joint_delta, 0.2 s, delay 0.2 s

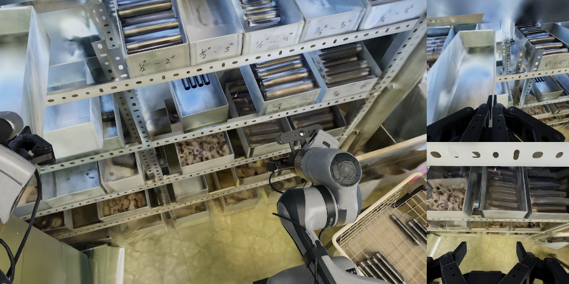R joints -1 -65 -9 -163 -5 128 -6, 352 -351 214, 51 3 -86, 2 -100 -2, 86. L joints 2 -46 -9 -89 -5 99 -1, 303 199 699, 82 -8 -57, -13 -99 -6, 4. Camera -39 -18 1182, 46 -12 -88, -26 -97 0

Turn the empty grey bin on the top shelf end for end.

R500513541591518381558473 L419371515472438387518496
